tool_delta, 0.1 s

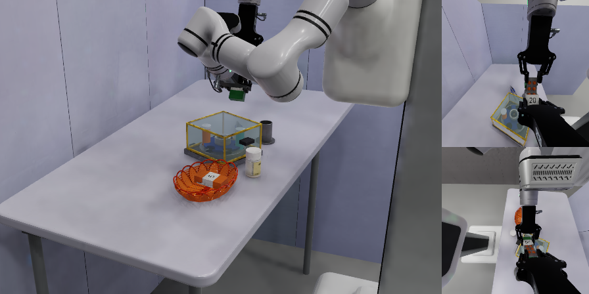R 54 325 1318, -11 96 -26, -95 -2 32, 29. L 45 386 1288, 27 56 78, 95 0 -32, 36. Camera 592, 0 39 92, 100 -1 0

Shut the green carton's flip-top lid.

R500500499500500500495 L504501500500501500494
